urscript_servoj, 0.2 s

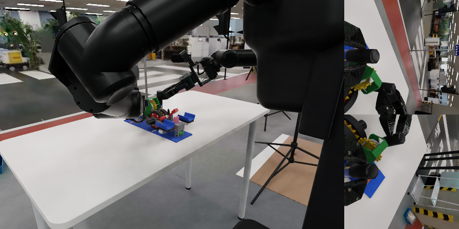R joints -32 -48 49 -110 -50 30 -1, 513 -48 123, 59 63 -51, 73 -69 0, 27. L joints -37 57 -73 -102 53 -9 5, 511 78 124, 69 -67 -28, -69 -72 0, 27. Camera -232 644 403, 65 -68 -34, -72 -70 0
servoj([-0.5502, -0.8300, 0.8611, -1.9285, -0.8809, 0.5254, -0.0232]) # right
rq_move(183) # right
servoj([-0.6517, 0.9896, -1.2669, -1.7781, 0.9194, -0.1512, 0.0844]) # left
rq_move(183) # left

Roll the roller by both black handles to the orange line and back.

servoj([-0.5495, -0.8309, 0.8605, -1.9297, -0.8820, 0.5257, -0.0233]) # right
rq_move(150) # right
servoj([-0.6440, 0.9880, -1.2685, -1.7713, 0.9109, -0.1699, 0.0841]) # left
rq_move(148) # left
